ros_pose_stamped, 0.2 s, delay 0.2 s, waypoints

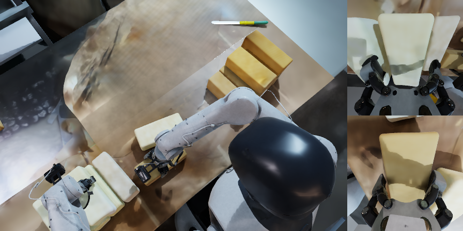R 347 175 53, 0 35 -94, 100 -3 -1, 110. L 437 468 184, 17 2 -99, 5 -100 -1, 120. Camera 158 218 1257, 26 -21 -94, -62 -78 0
right_pose: {position: {x: 0.3467, y: 0.1748, z: 0.0534}, orientation: {x: -0.706, y: -0.685, z: -0.124, w: 0.128}}
right_gripper: {position: 0.1102}
left_pose: {position: {x: 0.4373, y: 0.4676, z: 0.1841}, orientation: {x: -0.996, y: -0.026, z: -0.085, w: 0.010}}
left_gripper: {position: 0.1198}

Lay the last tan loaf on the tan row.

right_pose: {position: {x: 0.3470, y: 0.1716, z: 0.0623}, orientation: {x: -0.706, y: -0.687, z: -0.123, w: 0.123}}
right_gripper: {position: 0.0696}
left_pose: {position: {x: 0.4384, y: 0.4673, z: 0.2392}, orientation: {x: -0.996, y: -0.027, z: -0.090, w: 0.009}}
left_gripper: {position: 0.1202}
